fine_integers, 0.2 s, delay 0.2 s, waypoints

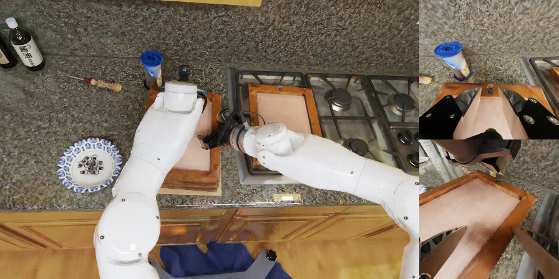R 640 69 105, 61 41 -67, 56 -83 1, 85. L 790 144 127, 74 -10 -67, -13 -99 0, 32. Camera 151 199 878, 50 -14 -86, -10 -99 11
63956,6893,10464,-25580,-7930,-11351,8493,79038,14358,12707,28134,-1867,12570,3246

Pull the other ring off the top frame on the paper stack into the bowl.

63856,6828,10055,-25578,-7942,-11323,8459,78935,14118,12283,28130,-1958,12525,3252
